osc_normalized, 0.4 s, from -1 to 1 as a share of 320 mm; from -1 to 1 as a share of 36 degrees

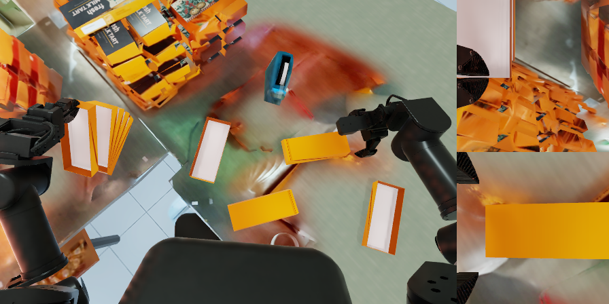R 407 -446 89, 0 0 -100, 99 12 0, 105. L 465 435 289, 68 2 -73, 72 -22 66, 2. Camera 150 1 973, 24 -1 -97, -2 -100 0

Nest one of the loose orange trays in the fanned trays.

[0.003, 0.003, -0.041, 0.000, 0.000, 0.000, -1.00, 0.023, -0.002, -0.070, 0.000, 0.000, 0.000, 1.00]
